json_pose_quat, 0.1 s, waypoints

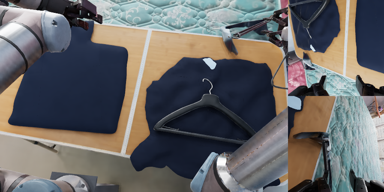R 692 -394 135, 67 42 -61, 63 11 77, 44. L 517 226 300, 30 -53 -80, 7 84 -53, 61. Camera 77 -2 782, 39 8 -92, 10 -99 -5
{"right": {"position": [0.692, -0.394, 0.135], "rotation": [0.164, 0.525, 0.728, 0.410], "gripper": 0.044}, "left": {"position": [0.517, 0.226, 0.300], "rotation": [0.155, -0.006, 0.948, -0.279], "gripper": 0.061}}

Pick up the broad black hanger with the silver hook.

{"right": {"position": [0.701, -0.393, 0.106], "rotation": [0.164, 0.524, 0.728, 0.410]}, "left": {"rotation": [0.157, -0.006, 0.947, -0.279], "gripper": 0.062}}
